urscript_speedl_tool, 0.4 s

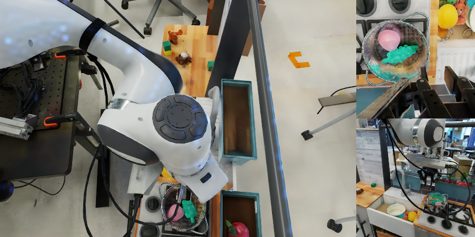R 19 607 137, 5 100 -1, 9 0 100, 27. Camera 779, 0 89 46, 100 1 0

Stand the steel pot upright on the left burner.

speedl(in_tool([0.000, 0.000, 0.000, 0.00, 0.00, 0.00]), a=5)
rq_move(174)
